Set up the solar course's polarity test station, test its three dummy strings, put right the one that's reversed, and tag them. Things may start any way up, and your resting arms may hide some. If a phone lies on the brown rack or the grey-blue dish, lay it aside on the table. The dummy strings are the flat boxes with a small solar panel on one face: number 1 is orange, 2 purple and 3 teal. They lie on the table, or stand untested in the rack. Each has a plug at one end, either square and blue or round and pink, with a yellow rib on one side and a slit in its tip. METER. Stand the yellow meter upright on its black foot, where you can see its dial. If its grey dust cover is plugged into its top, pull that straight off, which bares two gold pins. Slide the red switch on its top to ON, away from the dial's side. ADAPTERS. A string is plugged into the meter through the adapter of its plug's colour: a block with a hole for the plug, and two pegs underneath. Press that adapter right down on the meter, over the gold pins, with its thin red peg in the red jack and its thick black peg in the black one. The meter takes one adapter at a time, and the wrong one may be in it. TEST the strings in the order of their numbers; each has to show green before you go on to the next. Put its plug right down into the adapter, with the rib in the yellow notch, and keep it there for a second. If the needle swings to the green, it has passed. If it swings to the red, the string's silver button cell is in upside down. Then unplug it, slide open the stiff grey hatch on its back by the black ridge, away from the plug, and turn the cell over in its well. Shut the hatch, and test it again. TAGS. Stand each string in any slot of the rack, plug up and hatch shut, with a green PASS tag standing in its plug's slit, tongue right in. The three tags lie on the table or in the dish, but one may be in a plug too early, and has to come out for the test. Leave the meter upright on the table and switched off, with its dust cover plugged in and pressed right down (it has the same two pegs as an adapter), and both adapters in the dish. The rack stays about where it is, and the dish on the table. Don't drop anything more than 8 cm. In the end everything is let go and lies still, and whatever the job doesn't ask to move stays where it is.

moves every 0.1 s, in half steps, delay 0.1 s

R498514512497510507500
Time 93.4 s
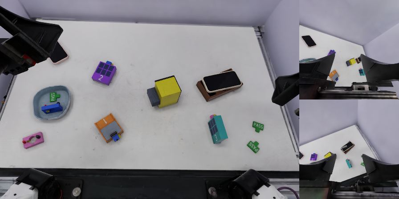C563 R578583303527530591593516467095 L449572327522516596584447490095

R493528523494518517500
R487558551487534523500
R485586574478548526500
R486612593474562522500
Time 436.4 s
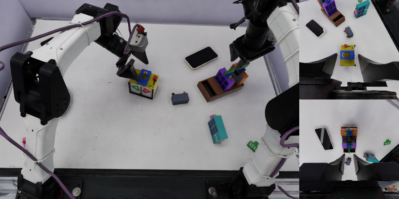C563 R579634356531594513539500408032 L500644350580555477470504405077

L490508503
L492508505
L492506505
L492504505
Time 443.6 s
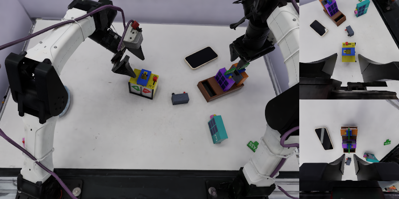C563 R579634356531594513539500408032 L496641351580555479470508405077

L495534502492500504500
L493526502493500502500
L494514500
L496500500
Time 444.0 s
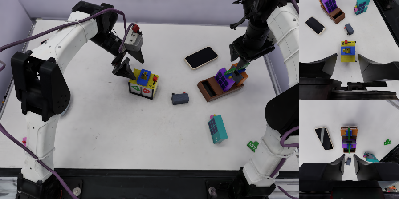C563 R579634356531594513539500408032 L496646352580556477469504405077

L501494498
L503494497
L503494499
L503494499
L503494499
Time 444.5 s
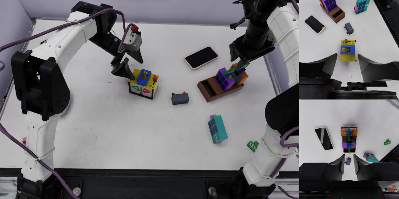C563 R579634356531594513539500408032 L495646352580556476470503405077

L503494499
L503494499
L503496499
L503496499
L513506505504500500500
L522518508507498498500
L526528505506498500500
L526534499
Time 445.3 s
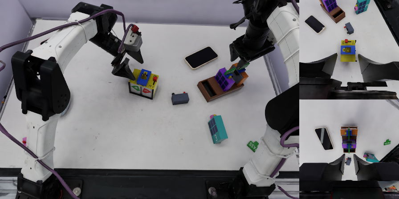C563 R579634356531594513539500408032 L496648352580555477470503405077

L526522499506498500500
L522514500507498498500
L517506500506498500500
L514502497506498500500
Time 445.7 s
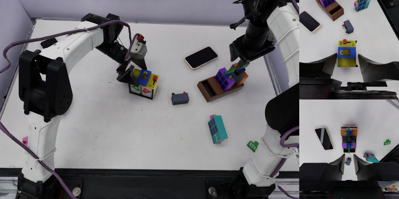C563 R579634356531594513539500408032 L499655350579555475470501405077

L510492497506500500500
L508490496506500500500
L504484501506500500500
L503484503506498500500
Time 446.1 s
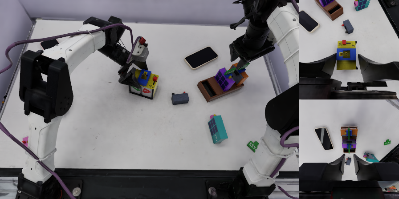C563 R579634356531594513539500408032 L500657349579555475469500405077

L503484503506498500500
L503484503506498500500
L502486501506500500500
L500490500
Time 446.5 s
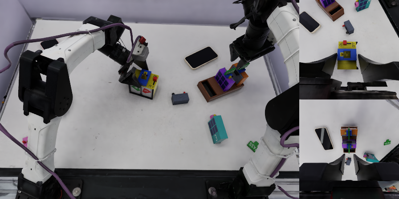C563 R579634356531594513539500408032 L501655350580555476470502405077

L500498500502500501460
L498506499499500502460
L498510499499500502460
L498508499499500502460
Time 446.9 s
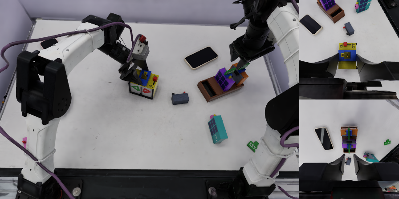C563 R579634356531594513539500408032 L501654350580555477470504405061

L497508501499500502460
L498508499499500502460
L498508499
L498508499
L498508499
L498508499
L498508499
L498508499
L498508499
L498508499
L498508499
L498506499
L498506499
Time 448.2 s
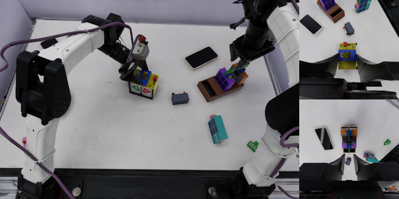C563 R579634356531594513539500408032 L501654350580555477470504405061

L498506499
L498506499
L498506499
L498506499
L498506499
L498506499
L496500499
L497494497
L498488495497500501490
L498480495
L498470495
L496460492495500502490
L496448492
L500436494
L506430500500500494490
L509432505504500491490
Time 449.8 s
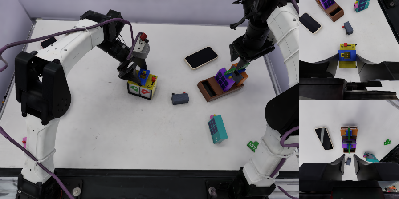C563 R579634356531594513539500408032 L500650349578558477470502405061

L511446506504500491490
L511456504502500490490
L509464504502500490490
L509468504502500490490
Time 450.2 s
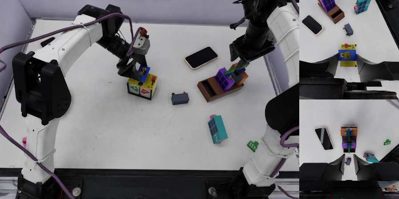C563 R579634356531594513539500408032 L500647350578559477470503405061

L511468504502500490490
L511466504502500490490
L509468504502500490490
L510474502499500491490
L507484498496502492490
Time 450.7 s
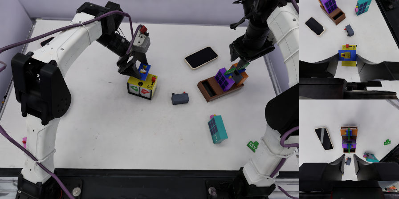C563 R579634356531594513539500408032 L500644351578558478470505405061

L505490498496500494490
L503498497
L501506496
L499508497
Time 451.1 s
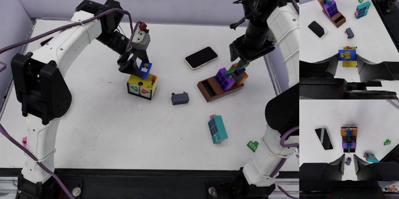C563 R579634356531594513539500408032 L501642350580556478470505405061

L499508497
L498508499
L500506500
hold
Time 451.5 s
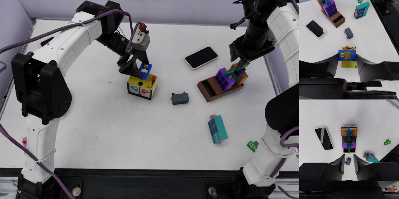C563 R579634356531594513539500408032 L501643350580555477470503405061

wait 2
L497484501
L496466500500498500490
L469444503504488500490
L441424508510480497490
L391430495510466495490
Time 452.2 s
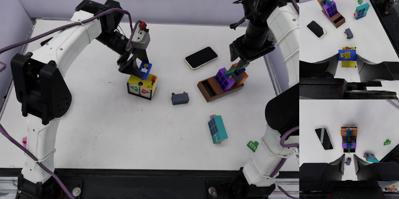C563 R579634356531594513539500408032 L500641349580555477471502404061

L349424493517454496490
L327438484519448494490
L328454487520448497490
L336486488518452498490
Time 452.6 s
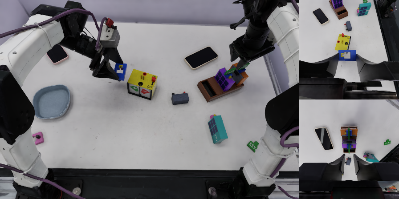C563 R579634356531594513539500408032 L477635345583555495494500400061

L339510485513454499490
L339524485513456500490
L339528485516456502490
L342532488520458503490
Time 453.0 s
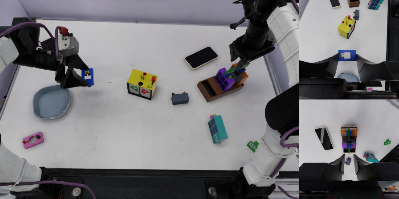C563 R579634356531594513539500408032 L450640341581555518523499403061

L346540489522460504490
L364552494520466503490
L380562496518470504490
L423564501515482506490
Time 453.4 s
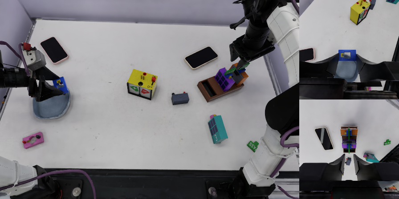C563 R579634356531594513539500408032 L426648337574555539546501411061

L454568504509490504490
L482558504506498502490
L493546502503500499490
L497524503
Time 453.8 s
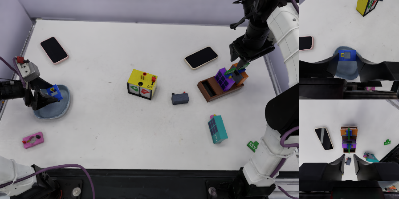C563 R579634356531594513539500408032 L419659336571554545553501415061

L496510505
L495502507506502502490
L496500505506502502490
L496500505
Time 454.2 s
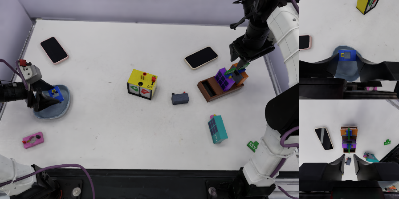C563 R579634356531594513539500408032 L419661336571554545553501415061

L496500505
L497500503
L497500503
L497498503
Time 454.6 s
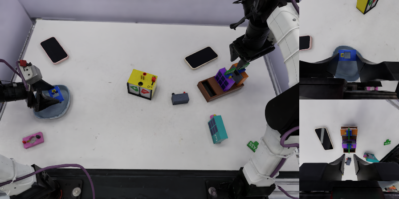C563 R579634356531594513539500408032 L419661336571554545552503415061

L497498503
L497498501
L497496501
L497496501
L497498501
L499498504
L495510509504498506490
L492524516507498509490
L496536511505498508490
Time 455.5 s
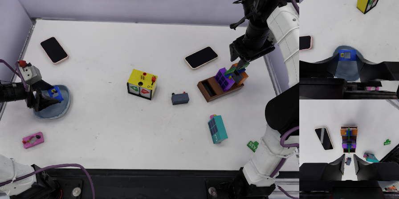C563 R579634356531594513539500408032 L418661337571554546552505415061

L503546499500498506490
L509548488493498502490
L510542485489498500490
L507530488491498501490
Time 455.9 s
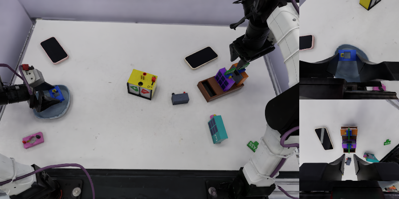C563 R579634356531594513539500408032 L418665338569553549552509415061

L506522489491498501490
L506518489491500501490
L507518488491500501490
L507516488491500501490
